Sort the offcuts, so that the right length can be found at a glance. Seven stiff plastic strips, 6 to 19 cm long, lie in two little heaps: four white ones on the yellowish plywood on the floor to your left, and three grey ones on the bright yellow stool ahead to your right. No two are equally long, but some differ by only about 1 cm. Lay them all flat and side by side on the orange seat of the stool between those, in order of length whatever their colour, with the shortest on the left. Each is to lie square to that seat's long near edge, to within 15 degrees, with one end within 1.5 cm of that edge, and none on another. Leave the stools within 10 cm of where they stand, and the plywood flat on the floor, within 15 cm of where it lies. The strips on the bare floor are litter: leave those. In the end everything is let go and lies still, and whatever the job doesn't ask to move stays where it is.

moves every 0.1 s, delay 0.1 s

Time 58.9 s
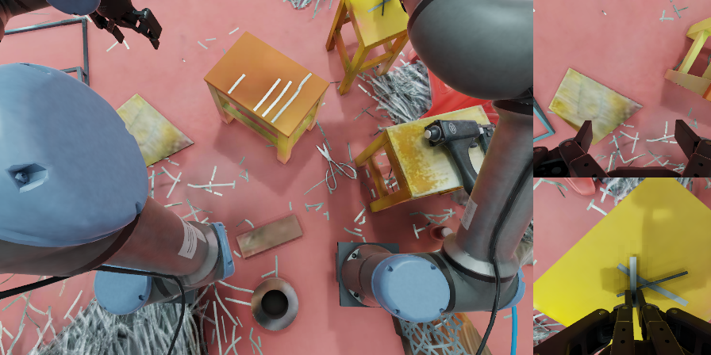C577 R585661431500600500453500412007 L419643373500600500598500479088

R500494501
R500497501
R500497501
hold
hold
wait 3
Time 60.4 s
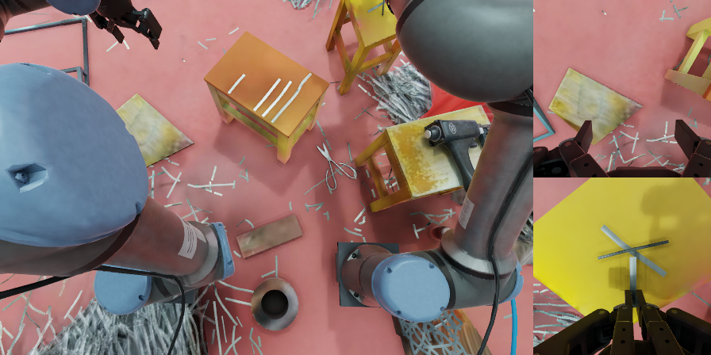C577 R567659428501600500468501405007 L419643373500600500598500479088

R400499463500472498500
R396500450500468498500
R388502433501463498500
R398502437500467498500
R409502431501467498500
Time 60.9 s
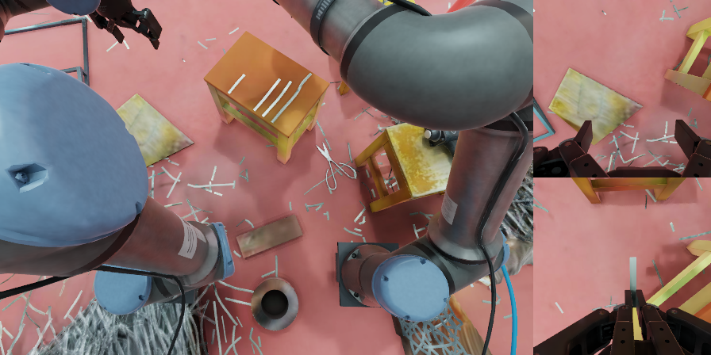C577 R512658406504600502524501403007 L419643373500600500598500479088

R413503420501465498500
R422504426501468498500
R440503431500472498500
R449504432500473498500
R443505419500469498500
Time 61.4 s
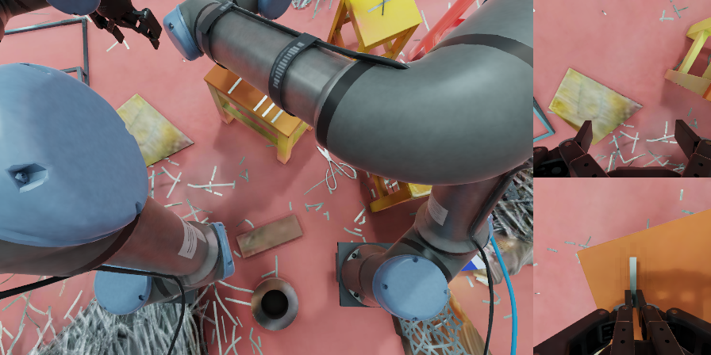C577 R479659377505600505565501424007 L419643373500600500598500479088

R467503449501481499500
R487503477501492499500
R497502494
hold
hold
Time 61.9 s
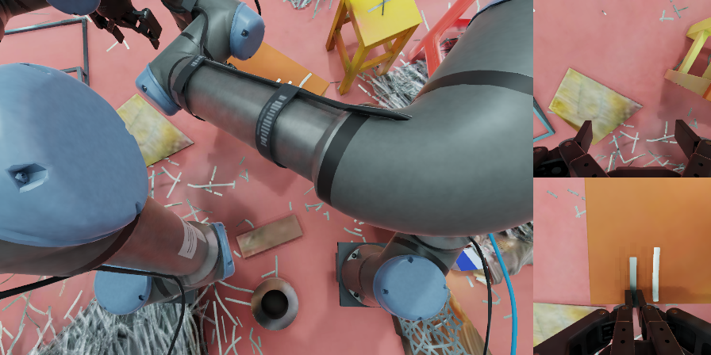C577 R467660360505600507580500440007 L419643373500600500598500479088

hold
R500505498
R500508498
R501508498
R501508499
R501509498
R500509498
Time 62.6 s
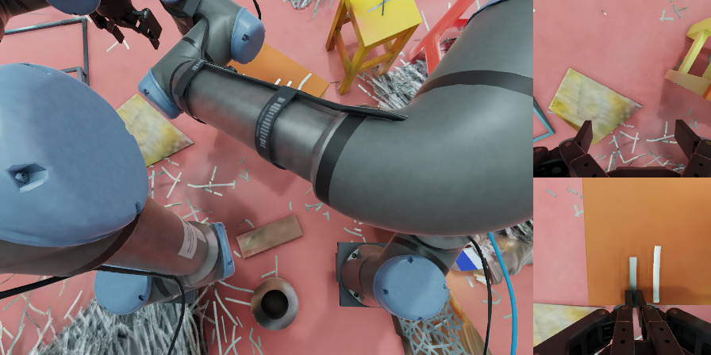C577 R467662359505600507580500440007 L419643373500600500598500479088

R500509499
R500508500
R501507500
R501504499
R501503499499500500508
